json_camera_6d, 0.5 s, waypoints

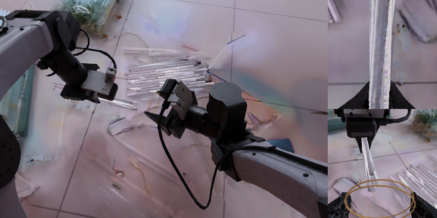R -21 -12 525, -83 -30 47, 47 -82 31, 61. L -189 -30 594, 23 48 84, -24 87 -43, 14. Camera 581, 2 -42 -91
{"right": {"position": [-0.021, -0.012, 0.525], "rotation": [-0.289, -0.482, -0.827, 0.473, -0.823, 0.314], "gripper": 0.061}, "left": {"position": [-0.189, -0.030, 0.594], "rotation": [0.943, 0.107, -0.315, -0.243, 0.868, -0.433], "gripper": 0.014}}

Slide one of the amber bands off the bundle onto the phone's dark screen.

{"right": {"position": [0.051, 0.037, 0.537], "rotation": [-0.583, -0.540, -0.607, 0.381, -0.841, 0.383], "gripper": 0.054}, "left": {"position": [-0.182, -0.035, 0.582], "rotation": [0.971, -0.152, -0.186, 0.059, 0.903, -0.426], "gripper": 0.012}}
